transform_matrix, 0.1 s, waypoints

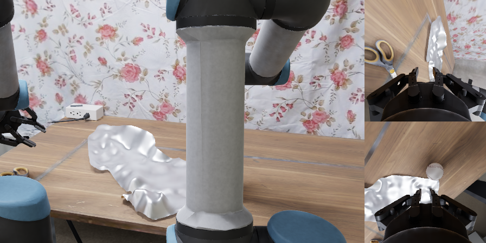R 486 9 131, 0 0 -100, -74 -67 0, 24. L 447 498 140, 47 -61 -64, 39 -51 77, 42. Camera -584 -211 603, 91 24 -34, 25 -97 0
right matrix: 0.673 -0.739 -0.002 0.486 -0.739 -0.673 -0.003 0.009 0.001 0.004 -1.000 0.131; gripper: 0.024
left matrix: 0.794 0.391 0.466 0.447 0.608 -0.509 -0.609 0.498 -0.001 0.767 -0.642 0.140; gripper: 0.042

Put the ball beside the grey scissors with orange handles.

right matrix: 0.673 -0.740 0.000 0.488 -0.740 -0.673 -0.002 -0.032 0.001 0.002 -1.000 0.116; gripper: 0.066
left matrix: 0.794 0.388 0.468 0.447 0.608 -0.507 -0.611 0.498 0.000 0.770 -0.639 0.140
